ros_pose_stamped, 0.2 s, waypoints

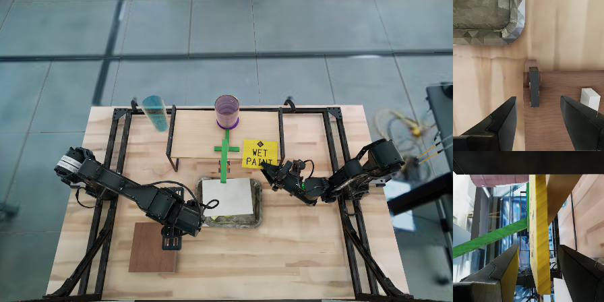R 52 -125 148, 59 81 0, 0 0 -100, 31. L -135 164 135, 2 -1 -100, -100 -1 -2, 35. Camera -300 -7 1038, 42 1 -91, 0 -100 -1
right_pose: {position: {x: 0.0518, y: -0.1250, z: 0.1483}, orientation: {x: -0.673, y: 0.217, z: -0.218, w: 0.672}}
right_gripper: {position: 0.0312}
left_pose: {position: {x: -0.1353, y: 0.1644, z: 0.1352}, orientation: {x: -0.711, y: 0.703, z: -0.009, w: 0.002}}
left_gripper: {position: 0.0347}

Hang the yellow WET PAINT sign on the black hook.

right_pose: {position: {x: 0.0544, y: -0.1210, z: 0.1484}, orientation: {x: -0.671, y: 0.217, z: -0.218, w: 0.674}}
right_gripper: {position: 0.0278}
left_pose: {position: {x: -0.1353, y: 0.1644, z: 0.1350}, orientation: {x: -0.712, y: 0.703, z: -0.009, w: 0.002}}
left_gripper: {position: 0.0364}
